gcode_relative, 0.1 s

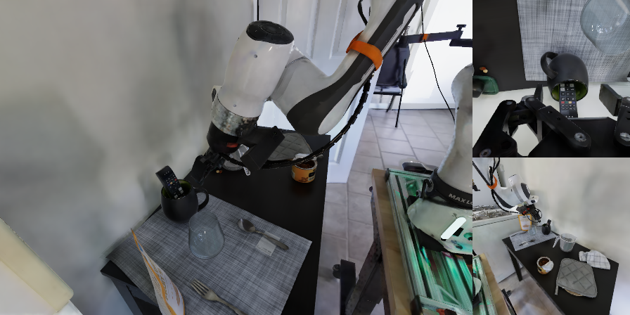R 562 187 190, 43 -5 -90, 14 99 1, 71. Camera 315 571 530, 34 -76 -55, -92 -38 -4

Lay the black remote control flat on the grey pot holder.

G91 G1 X12.8 Y0.8 Z2.5 A-0.1 B-1.5 C0.1 S71.9
